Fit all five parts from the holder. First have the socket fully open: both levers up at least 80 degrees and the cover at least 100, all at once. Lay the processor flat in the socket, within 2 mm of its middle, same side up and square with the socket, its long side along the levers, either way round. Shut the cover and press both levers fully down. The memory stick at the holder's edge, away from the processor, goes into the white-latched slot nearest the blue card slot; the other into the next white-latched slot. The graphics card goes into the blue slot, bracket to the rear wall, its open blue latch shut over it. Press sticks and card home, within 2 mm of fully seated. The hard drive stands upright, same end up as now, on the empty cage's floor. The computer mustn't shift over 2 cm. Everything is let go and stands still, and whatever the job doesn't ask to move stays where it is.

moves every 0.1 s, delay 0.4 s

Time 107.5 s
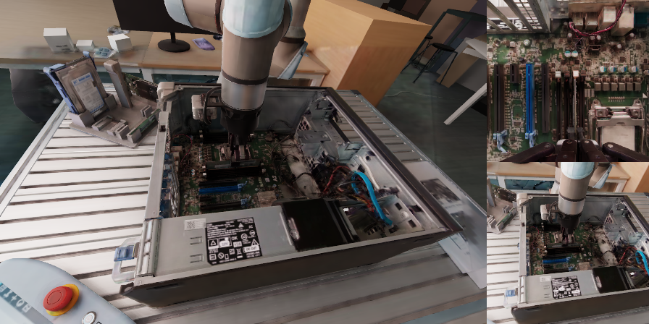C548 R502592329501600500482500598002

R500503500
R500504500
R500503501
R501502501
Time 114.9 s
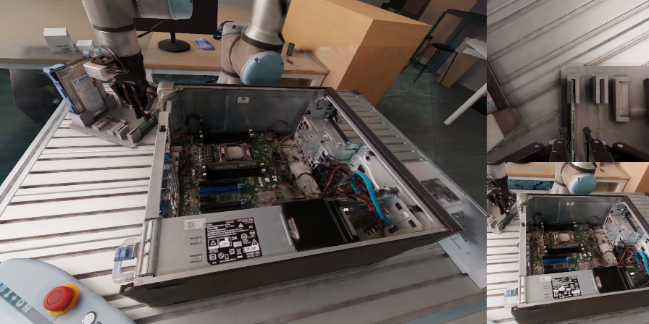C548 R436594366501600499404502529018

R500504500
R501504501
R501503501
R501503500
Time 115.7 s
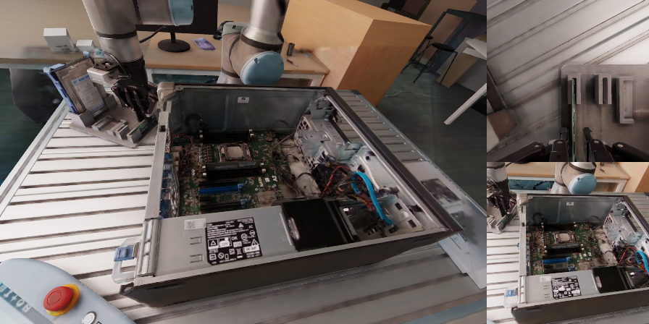C548 R436596366501600499404502529018

R501503500
R501503500500501500500
R501503500
R500502500500501499482
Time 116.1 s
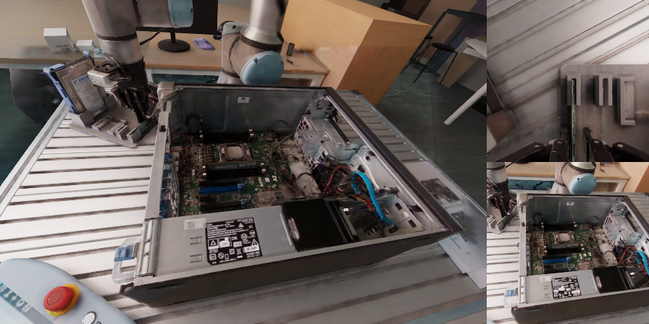C548 R436597366501600499404502529018

R500501500500500499482
R500500500500500500484
hold
hold
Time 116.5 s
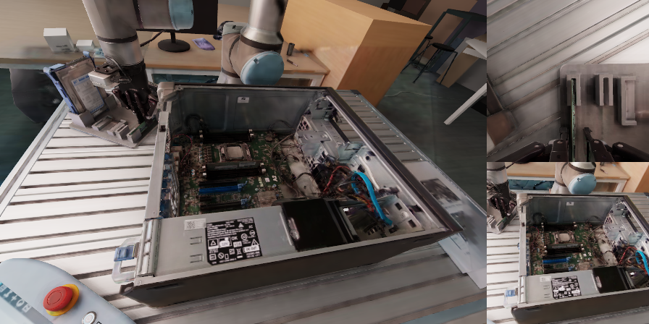C548 R436598366501600499405502530017

hold
hold
hold
hold
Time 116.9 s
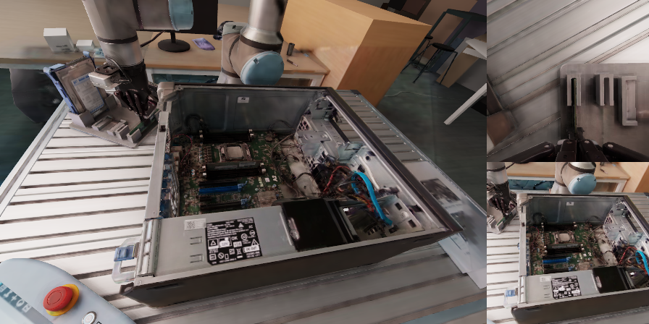C548 R436598366501600499405502530002

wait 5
R500494500
R500488500
R500483500
R500483500
R499483500
R499487500
R500493500
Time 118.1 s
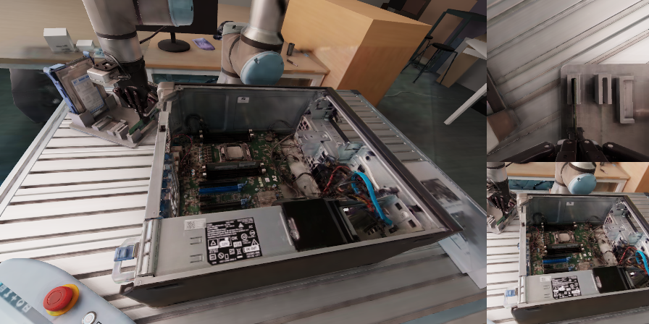C548 R436596366501600499405502530002

hold
hold
hold
hold
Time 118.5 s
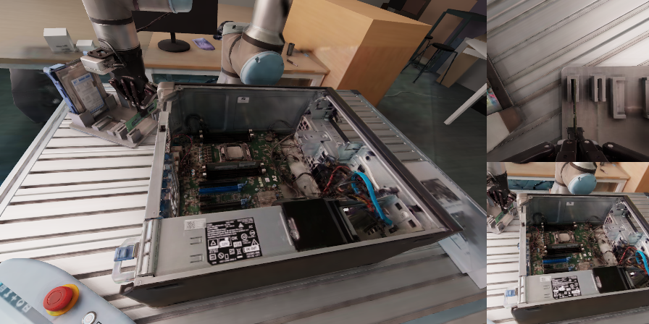C548 R436590366501600499405502530002

R498495496500501499498
R494482485500504499498
R490463470500508500498
R491444455501511500498
R496429446501513500498
R504419443501514499498
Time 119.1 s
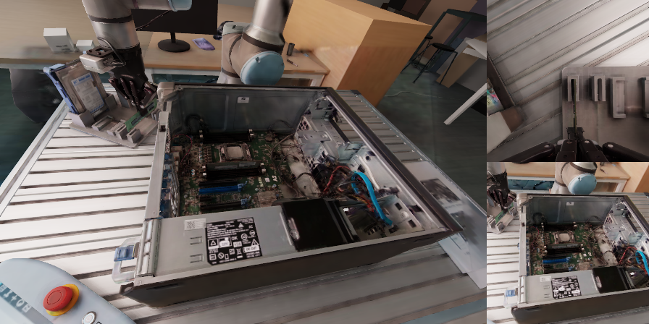C548 R435588365502600499405502531002

R514418447500515499498
R520423454500514499498
R521437466501511500498
R516458479501507500498
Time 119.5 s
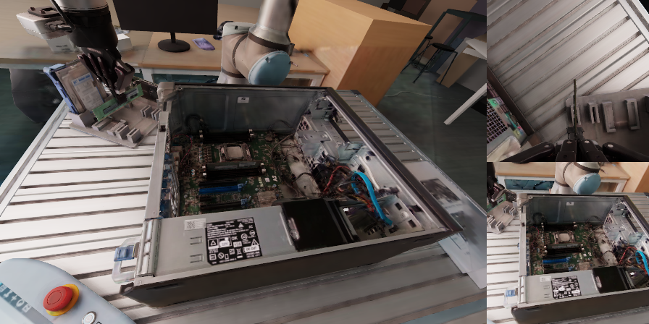C548 R433568350502600499410502544002

R508482491
R502497498
hold
hold
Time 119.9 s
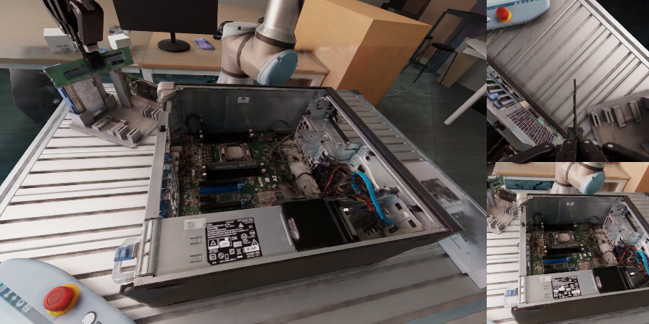C548 R440540333502600500419502558002

hold
R503501500
R513502500500503500498
R528503501500508500498
R542505503500513500498
R551507506500516499498
R557509509501517499498
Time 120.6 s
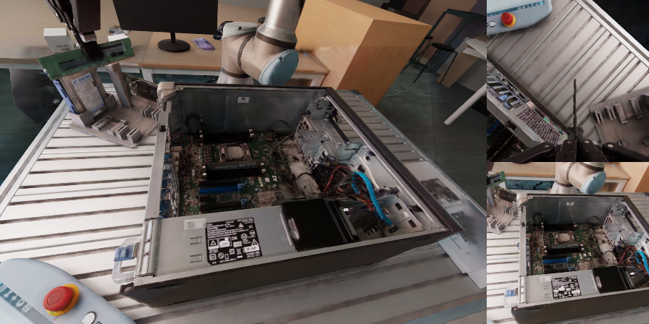C548 R442539333503600500420502560002

R560511512501518499498
R561512515501519499498
R557513517501519500498
R551513518501517500498
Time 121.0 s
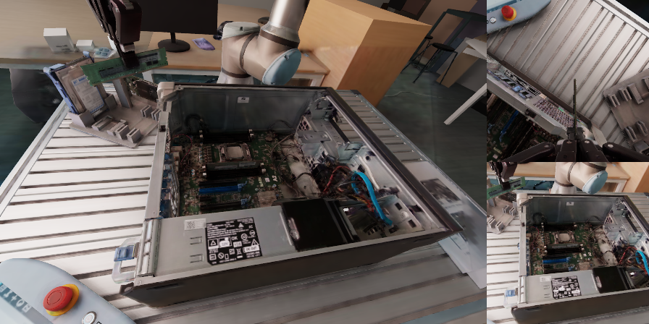C548 R456541334503600500430502572002

R542512517501515500498
R532509514501511499498
R520506509501507499498
R509503504
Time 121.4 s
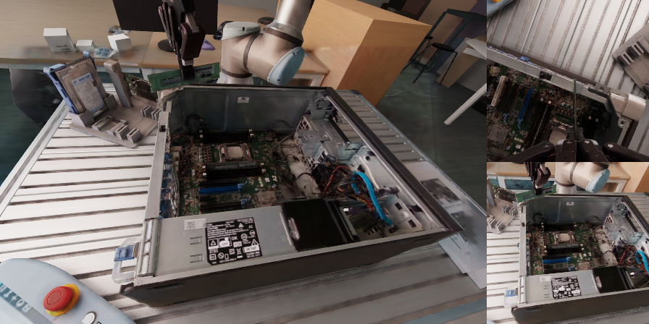C548 R478546339504600501449502586002

R502501501
hold
hold
hold
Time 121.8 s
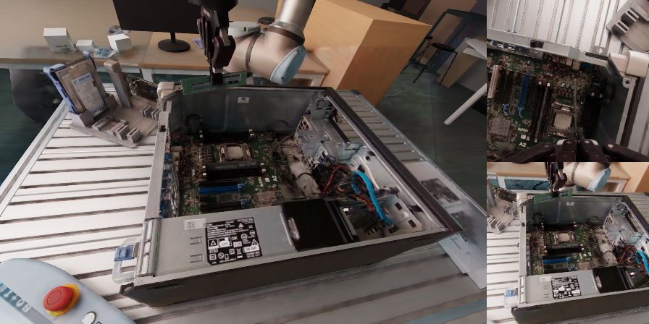C548 R489549344505600501461501592002

R501504496500501500498
R503517485500503500498
R507536472500506500498
R514554463500509500498
R522565462501511500498
R528568466501511500498
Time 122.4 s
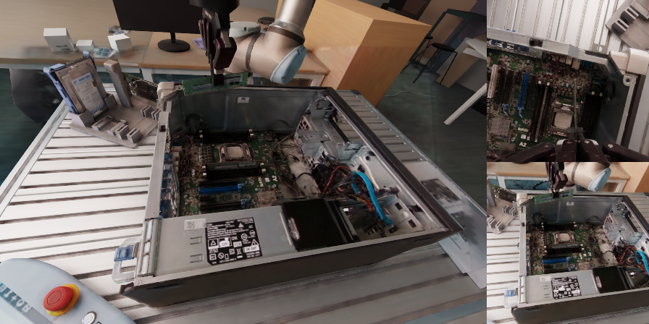C548 R489550343505600501461501592002

R531565473501510499498
R528554482500508499498
R520536490500506499498
R509517497
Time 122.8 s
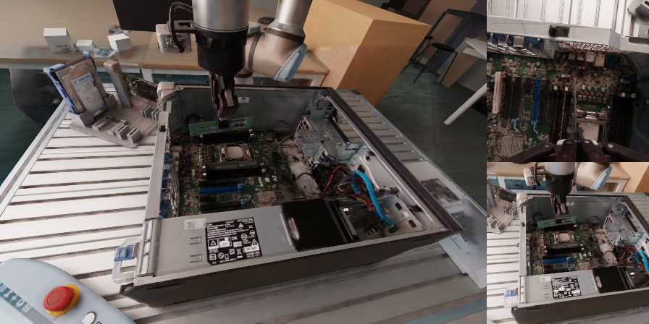C548 R494569330505600501472501596002

R502504500
hold
hold
hold
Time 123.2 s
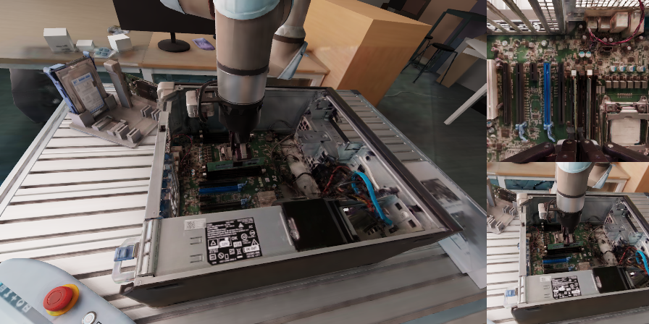C548 R503587324506600501482500598002

R499503500
R499506499
R499506499
R500505499
R500504500
R500505500
R500504501
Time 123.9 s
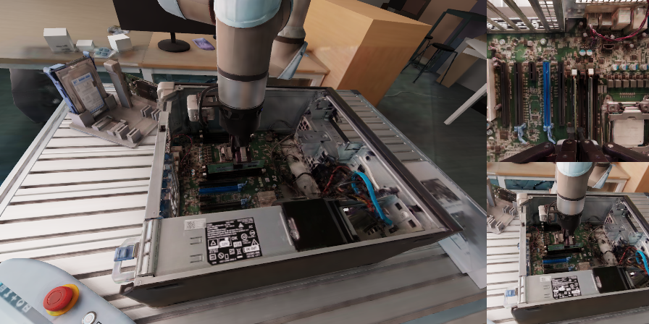C548 R503588324506600501482501598002

R500504501
R500503501
R500503501
R500502501
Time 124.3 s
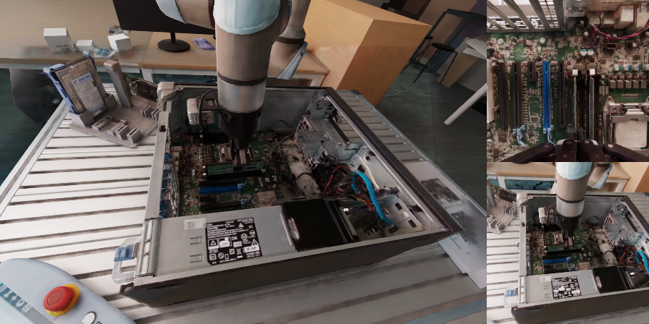C548 R503590324506600501482501598002

R499502501
R499502501500500501498
R498502501500500502498
R499502501499500503498
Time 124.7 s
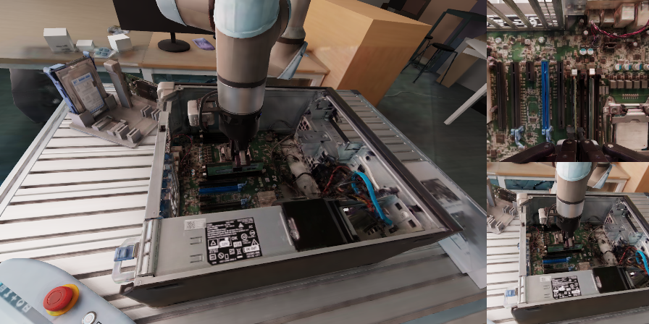C548 R503590324506600501482501598002

R499502501
R500502500499500503498
R499502500
R500502499
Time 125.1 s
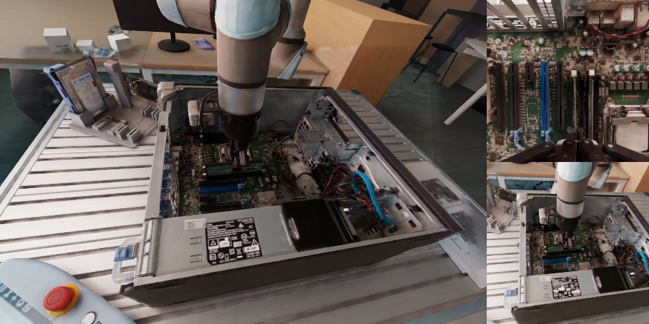C548 R503591324505600500482501598002

R500502499500500501498
R500502499
hold
R500501499501500501498
